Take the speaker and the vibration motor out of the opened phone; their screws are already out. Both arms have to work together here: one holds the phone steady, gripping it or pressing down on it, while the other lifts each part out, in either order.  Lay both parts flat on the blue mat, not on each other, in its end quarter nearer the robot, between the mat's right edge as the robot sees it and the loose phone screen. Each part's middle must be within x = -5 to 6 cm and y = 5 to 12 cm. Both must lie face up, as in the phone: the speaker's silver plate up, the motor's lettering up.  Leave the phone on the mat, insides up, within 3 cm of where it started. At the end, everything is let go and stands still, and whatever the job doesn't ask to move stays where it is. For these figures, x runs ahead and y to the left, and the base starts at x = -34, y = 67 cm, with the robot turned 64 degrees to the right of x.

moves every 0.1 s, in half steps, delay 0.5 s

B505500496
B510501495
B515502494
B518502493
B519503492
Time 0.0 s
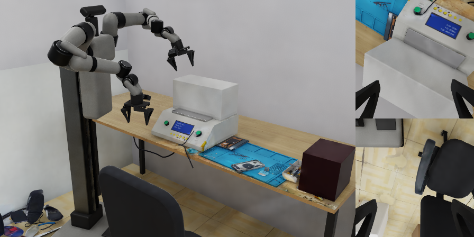C520 R455652656500600501594501465090e386565622 L510603727532594491411533530089e456549805

B519503492
B519503492
B519503492
B519503493
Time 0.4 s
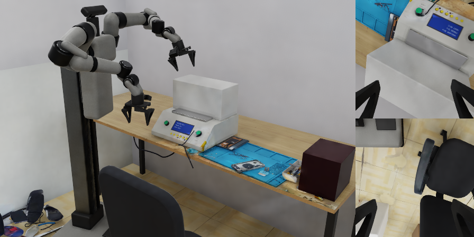C520 R457652654500600501593501464090e387565622 L513603725532594491411533531089e459549804

B519503493
B519503493
B519503492
B519503492
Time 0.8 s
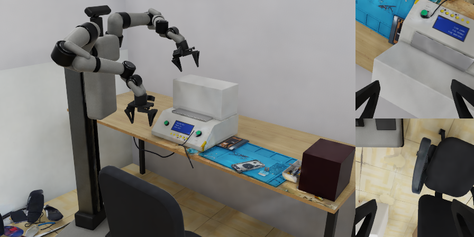C520 R460652652500600501593501463090e390565620 L518603721532594491411533533089e465549802

B519504492
B519504492
B519504493
B520503493
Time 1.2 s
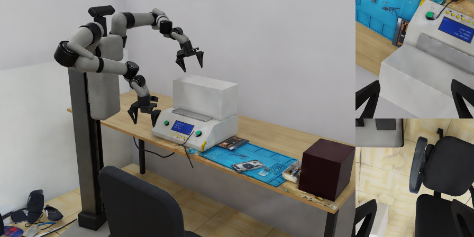C520 R464652650500600501592501461090e394565619 L522603718531594490412533534089e471549799

B520503493
B520503493
B519503492
B519503492
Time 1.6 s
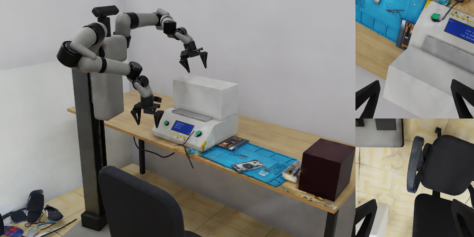C520 R468652648500600501591501460090e397565618 L527603715531594490413533536089e477549797

B519503492
B519503492
B519503493
B519503493
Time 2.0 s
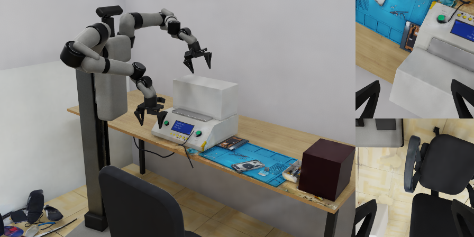C520 R472652645500600501591501458090e400565617 L532603712531594489413533537089e483549794

B519503493
B519503493
B519503492
B519503492
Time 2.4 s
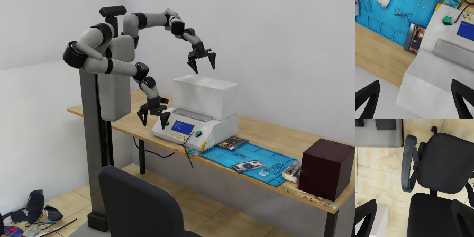C520 R475652642500600501590501457090e403565615 L537603708531594489414533538089e489549791

B519504492
B519504492
B519504492
B519503493
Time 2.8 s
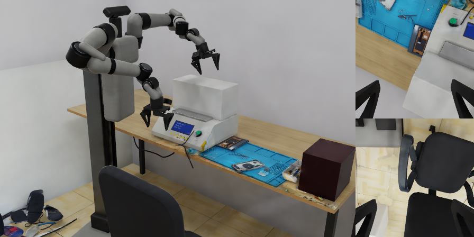C520 R479652640500600501590501455090e406565614 L541603705531594488414533540089e495549789

B519503493
B519503493
B519503493
B519503492
